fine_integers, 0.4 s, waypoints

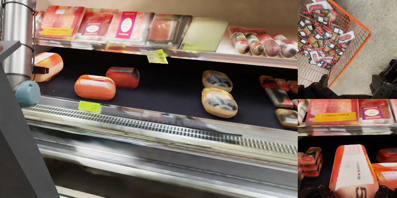R 36 -648 169, -37 -79 -48, -91 42 1, 71. L 379 312 796, 47 1 -88, 0 100 2, 87. Camera -295 124 508, -12 -82 -55, -99 14 0
3647,-64825,16850,11537,-18057,6786,7055,37918,31155,79576,45,26495,222,8710

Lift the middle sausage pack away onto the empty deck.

4537,-74703,9206,11361,-18236,6705,3174,37919,31160,79576,44,26495,225,8712
